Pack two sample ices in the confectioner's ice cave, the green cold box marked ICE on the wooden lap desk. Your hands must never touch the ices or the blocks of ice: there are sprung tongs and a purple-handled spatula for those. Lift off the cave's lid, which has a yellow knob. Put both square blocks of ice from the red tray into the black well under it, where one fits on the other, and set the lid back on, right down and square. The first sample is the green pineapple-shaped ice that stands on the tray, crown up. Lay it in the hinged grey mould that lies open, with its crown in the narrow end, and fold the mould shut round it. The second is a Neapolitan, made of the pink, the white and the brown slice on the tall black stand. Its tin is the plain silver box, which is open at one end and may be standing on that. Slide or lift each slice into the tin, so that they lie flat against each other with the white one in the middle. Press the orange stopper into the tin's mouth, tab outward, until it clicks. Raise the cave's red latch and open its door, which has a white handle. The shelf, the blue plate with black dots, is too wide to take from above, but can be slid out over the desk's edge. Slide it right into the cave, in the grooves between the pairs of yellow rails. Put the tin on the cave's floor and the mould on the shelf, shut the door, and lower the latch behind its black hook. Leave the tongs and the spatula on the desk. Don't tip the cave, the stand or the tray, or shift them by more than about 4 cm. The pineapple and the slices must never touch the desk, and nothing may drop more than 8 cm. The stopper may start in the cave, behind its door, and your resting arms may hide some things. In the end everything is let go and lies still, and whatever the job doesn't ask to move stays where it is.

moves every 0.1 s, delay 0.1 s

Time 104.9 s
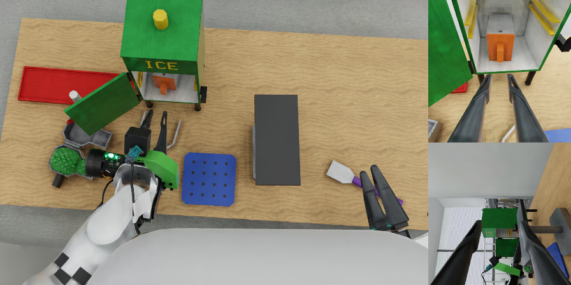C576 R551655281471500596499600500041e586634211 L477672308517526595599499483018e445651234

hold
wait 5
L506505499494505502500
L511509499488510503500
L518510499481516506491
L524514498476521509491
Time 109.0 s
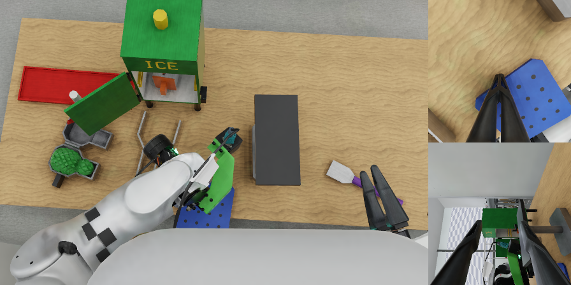C576 R551655281471500596499600500041e586634211 L497692285527595517568494427000e451645249

hold
hold
L499490502502500501514
L499481504504501502505
L499486500515504507500
L498495492524507512500
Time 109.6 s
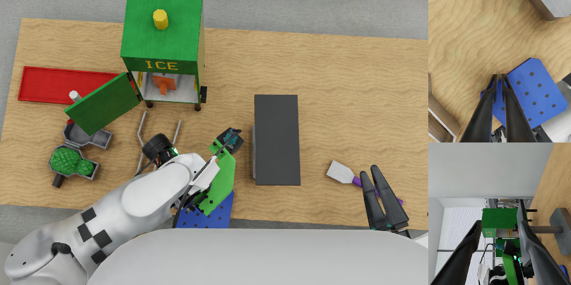C576 R551655281471500596499600500041e586634211 L497687285524594523567502426004e449645249

L497499478530511512509
L496497471534513512510
L495497463534516510513
L495497461533519508508
L494499463531522509509e484504467
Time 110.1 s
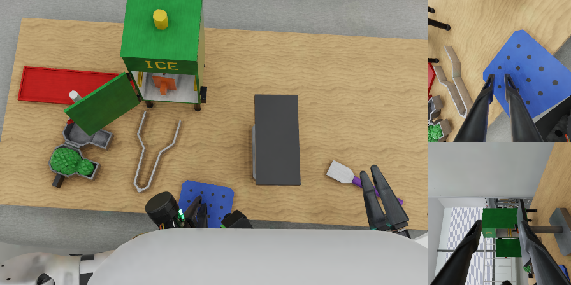C576 R551655281471500596499600500041e586634211 L494685273519567572544559433014e442647241

L493501466529524511505e485502467
L491508474524522515500
L493512483522521518500
L495512492518518516500
L496511496514514514500
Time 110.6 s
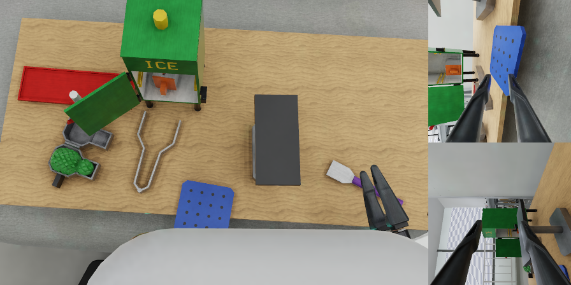C576 R551655281471500596499600500041e586634211 L491687260541534584503592462021e437647231

L497507499510509510500
L499505500507506506500e500501495
L500502500503504503500e500501495
hold
hold
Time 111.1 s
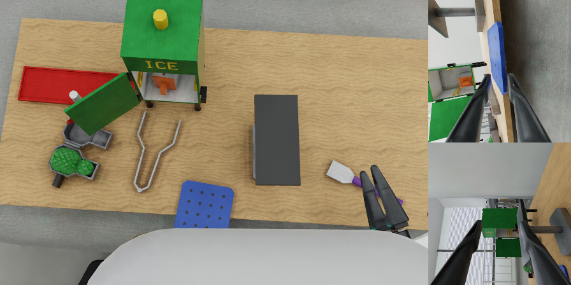C576 R551655281471500596499600500041e586634211 L490690260549528583486596476021e437647230

hold
hold
L504503508
L509506516
L509504519
L508503515
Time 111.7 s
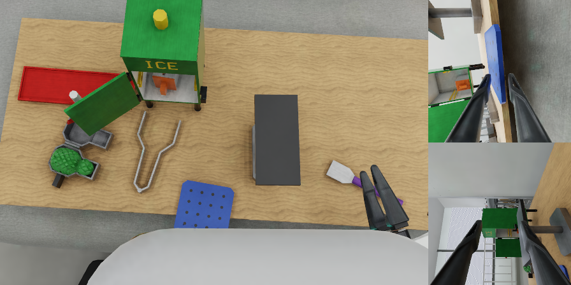C576 R551655281471500596499600500041e586634211 L492691263549529582486596475021e439648231

L504502508501500500488
L502500503501500500488
L500500501501500500494
hold
hold
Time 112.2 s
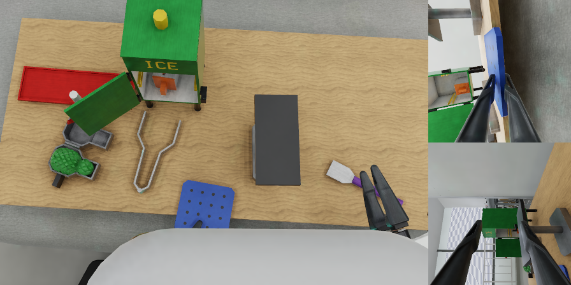C576 R551655281471500596499600500041e586634211 L494692266549528583486596476011e441649233

hold
L500496501
L500491501
L500489501
L500489501e494498496
L500490501500500500490e494498495
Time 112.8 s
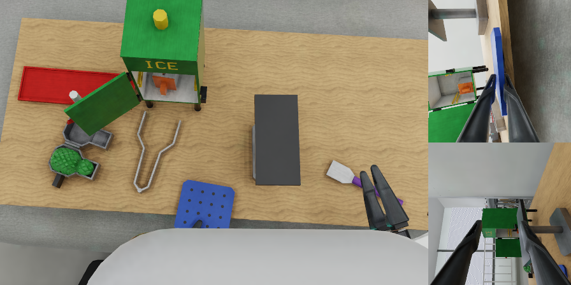C576 R551655281471500596499600500041e586634211 L494689266549528583486596476009e439648233

L500492499499500500490
L500496499500500500495
L499499500500500500495
L499500500500500500495
hold
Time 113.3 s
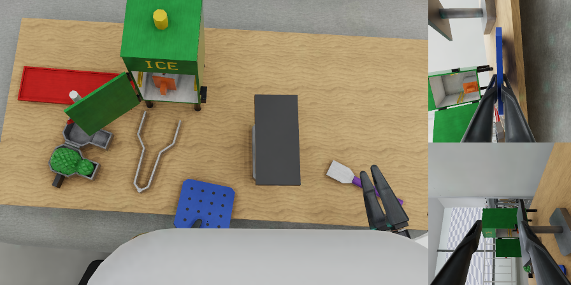C576 R551655281471500596499600500041e586634211 L494686266549528583486596476005e437647232

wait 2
L500489500
L500479501
L496479507502498498496
L492483512503497496496
L484482524506495495496
L478480534508493495496
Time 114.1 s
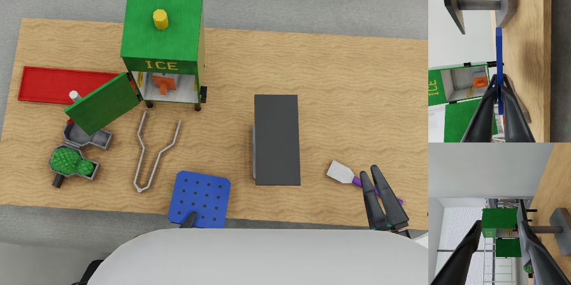C576 R551655281471500596499600500041e586634211 L491678270547524585490597478005e433644233

L476479539510493495496
L477478540511493495496
L482480535510496497496
L488483529509499499496
L493488521507500500496e500499502
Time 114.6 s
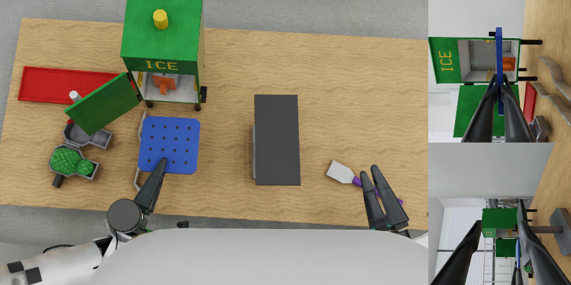C576 R551655281471500596499600500041e586634211 L481667289540505592500600494005e430640238

L496492514505501500496e501501500
L499498505
L500499502
hold
hold
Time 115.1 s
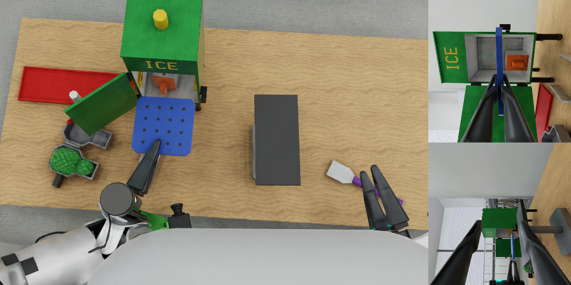C576 R551655281471500596499600500041e586634211 L480665293540500591500600500005e430639239

L500498503500500501496
L501498506501500502496
L501498506501500503496
L501498506
L501498503
hold
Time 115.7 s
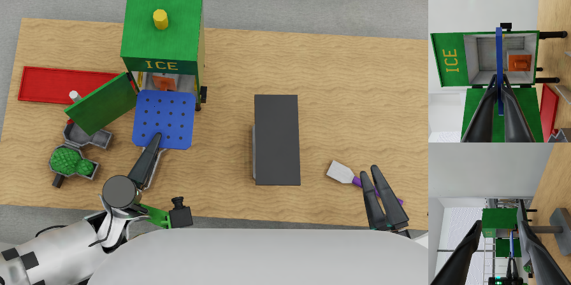C576 R551655281471500596499600500041e586634211 L480664296540501592497600500005e430639240

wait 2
L501500504
L501500509
L500500511
L500500510
L501499513501499500496
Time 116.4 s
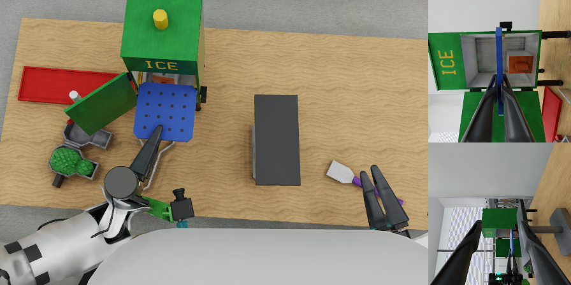C576 R551655281471500596499600500041e586634211 L480664299540501591497600500005e432639242

L501499516
L501499519
L500499521
L501499522e512504507
L501499523e513505507
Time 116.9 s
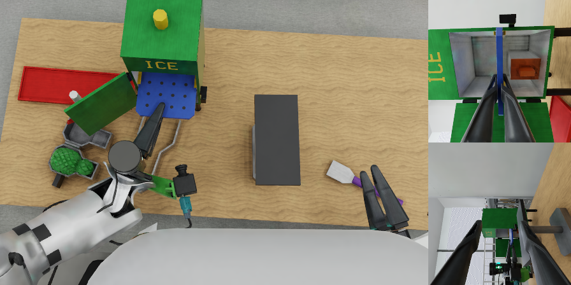C576 R551655281471500596499600500041e586634211 L481664308540501592497600501005e436640246

L500500520
L500500519
L501499515
L501499511
L500499506500500499514
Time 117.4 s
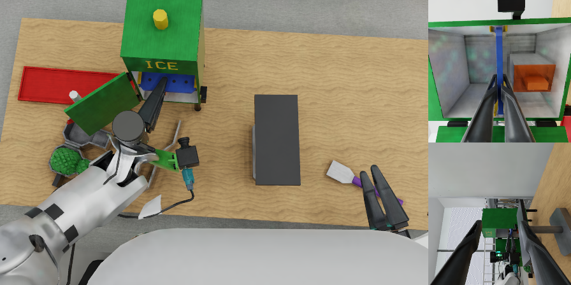C576 R551655281471500596499600500041e586634211 L482664318540501592497600501005e442641250

L500499502500500499509
L500500500500500500506
hold
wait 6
L495500489
L491500477
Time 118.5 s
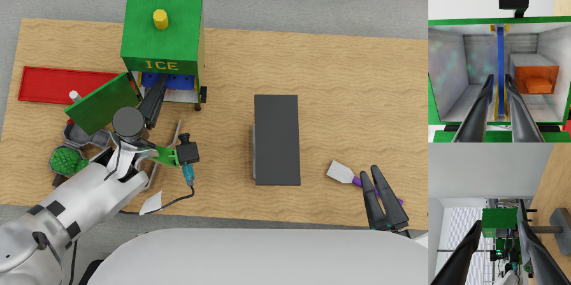C576 R551655281471500596499600500041e586634211 L481664318540500592497600501014e441640250

L484506471491501492500
L479509472483501483500
L471513471477499476504
L465516469473499472500
L461517466473498469506
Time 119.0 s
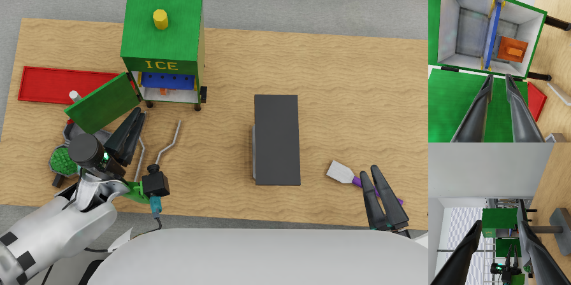C576 R551655281471500596499600500041e586634211 L470668304542514590525593473016e429637240

L459517465475497468500e481488468
L457517464478494467505e487491469
L454517463481490465500
L456519466484487467500
L459521470485485470500
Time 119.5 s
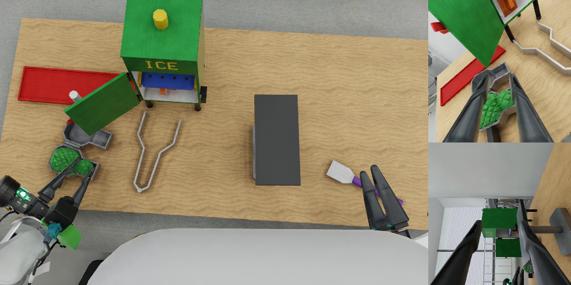C576 R551655281471500596499600500041e586634211 L448676287546524585574542448023e421633226

L468521478488485475500
L475519485490486481500
L484514491493490488500
L490509494496493493500
L495504497499497496500
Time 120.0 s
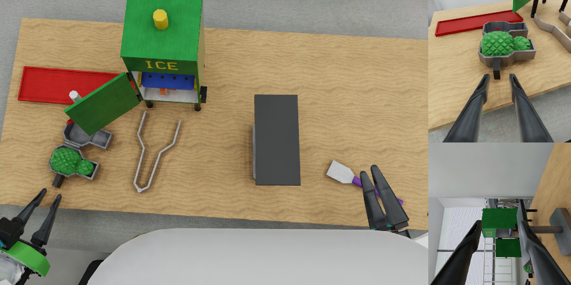C576 R551655281471500596499600500041e586634211 L434685278535526590593502463023e422635221

L498501499
hold
hold
hold
L502502506
L504504512
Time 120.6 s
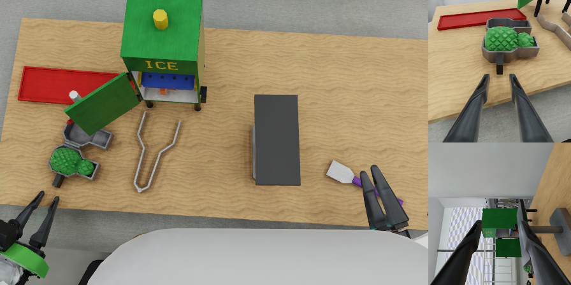C576 R551655281471500596499600500041e586634211 L433686278534526590593500464023e423636222

L505505515
L505506515
L504505513
L503504510
L502502504499499500477
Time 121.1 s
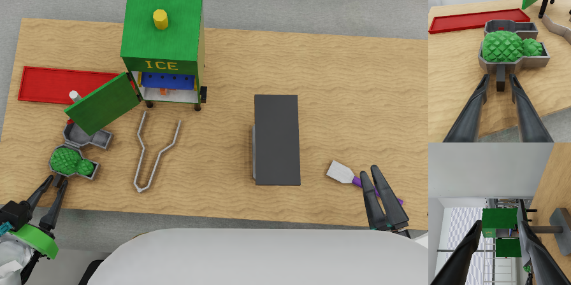C576 R551655281471500596499600500041e586634211 L435688285534525590593500464023e427640226

L501501501499499500477
L500500499500500500489
L499500499500500500493
L499500499500500500493
L500500500500500500492
L500500500
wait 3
R486502500500492500479 L497495494
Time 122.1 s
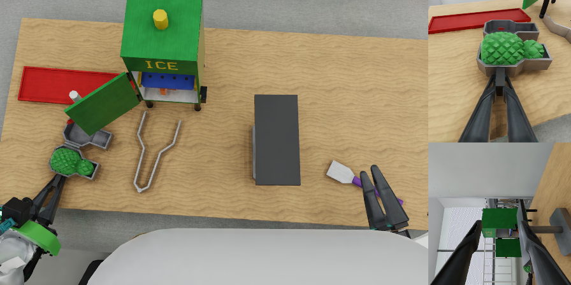C576 R551655281471500596499600500041e586634212 L436689286534526590594500465008e427640226

R472505500500485500479 L496489489
R466505501501481500474 L495491480
R464505501501480500484 L495495474499502500492
R472503500500485500489 L509496476497506498492
R482501500500490500500 L523495481495508496492
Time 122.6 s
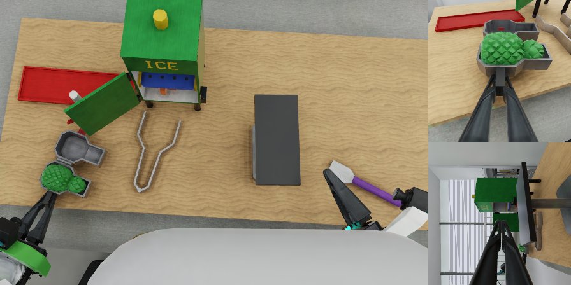C576 R536657282445500584500600500001e584638216 L435685277536526589593499463008e422635221

R491501500500495500500 L538492490495509493492
R497500501 L545489498496510491492
L547484505498511494492
L546481510501511498492
L545478512503510499492
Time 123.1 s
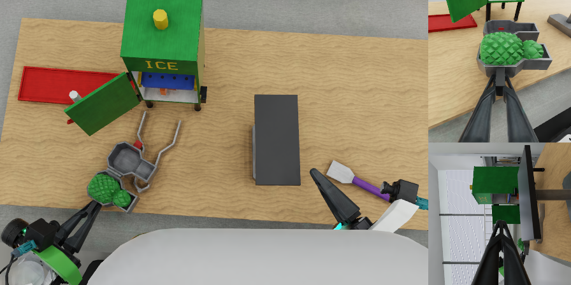C576 R533658282440500580500600500000e583639218 L456680274554528579584488447008e420633220

L545477511504509499492
L544475511504509499492
L543474511504509499492
L543473511504509499492
L544473510503509500492e513514513
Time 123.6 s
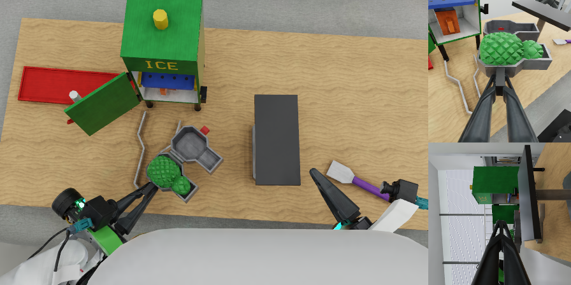C576 R533658282440500580500600500000e583639218 L479668279567524570574490433008e423636226

L543472510503509501492e516515516
L542470510504509502492
L539473509504509503492
L536475507503508503492
L525481505502505502492
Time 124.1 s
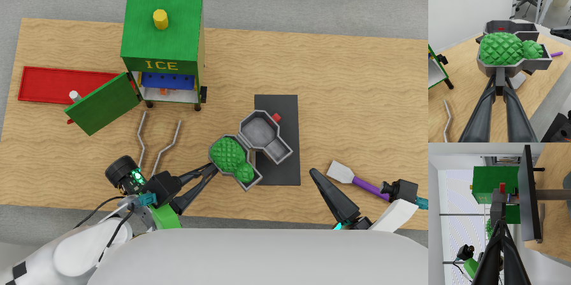C576 R533658282440500580500600500000e583639218 L500655283576526560563497422008e431642235

L517487503502503501492
L508494501
L503497500
hold
hold
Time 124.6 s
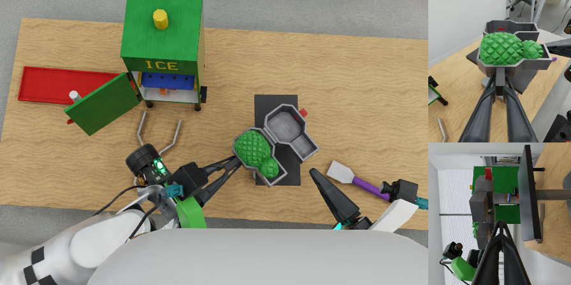C576 R533658282440500580500600500000e583640218 L506651284578526557560499420008e435643240

R493501509
R486501519
R487495519500500500500
R492491514
R499483509
R504475507
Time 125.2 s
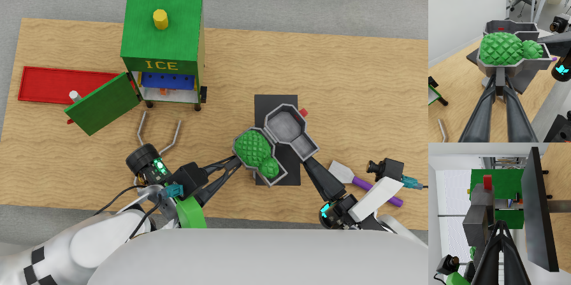C576 R528656289440501580500600499000e580643223 L506651284578526557560499420008e435643240

R502472502
R497471498
R490475493
R486479489
R482487485
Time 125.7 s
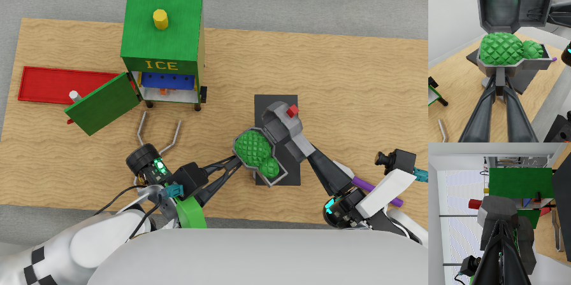C576 R526643288440501580500600499000e582640224 L506651284578526557560499420008e435643240

R480492484
R482500485
R485506487
R490509491
R494509495
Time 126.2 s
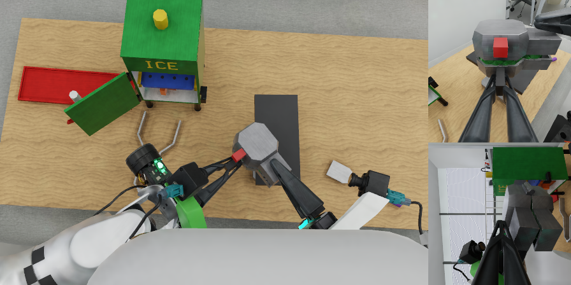C576 R517642281439501580500600499000e578644223 L506651284578526557560499420008e435643240

R498505498
R499503499
hold
hold
hold
